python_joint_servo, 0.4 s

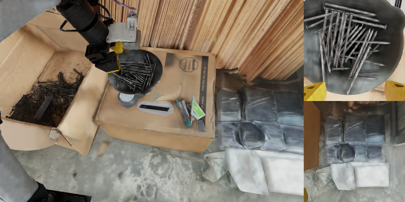R joints -12 77 97 -84 -6 -12, 271 -348 491, 46 2 -89, 3 -100 -1, 94. L joints -14 113 107 -74 14 69, 390 173 350, 9 -28 -96, -99 -12 -6, 54. Camera 63 5 735, 46 12 -88, 14 -99 -6
right.servo_j([-0.210, 1.336, 1.685, -1.459, -0.110, -0.208])
right.gripper.move(0.094)
left.servo_j([-0.244, 1.972, 1.862, -1.293, 0.252, 1.197])
left.gripper.move(0.054)

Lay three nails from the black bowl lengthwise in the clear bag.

left.servo_j([-0.287, 2.176, 1.942, -1.243, 0.297, 1.392])
left.gripper.move(0.055)
